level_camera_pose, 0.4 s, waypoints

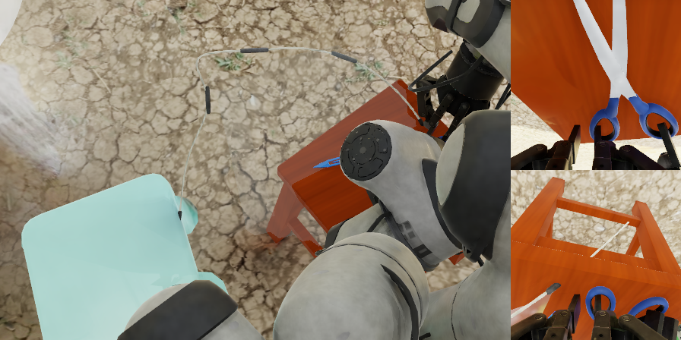R 277 1087 490, -28 88 -38, 80 -1 -60, 19. L 325 1086 413, 57 80 20, -36 3 93, 19. Camera 1432, 0 93 38, 100 0 0
R569772372472588462580499440019 L581771353557580520464503593019

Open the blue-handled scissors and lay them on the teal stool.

L581772353556581520464502593019
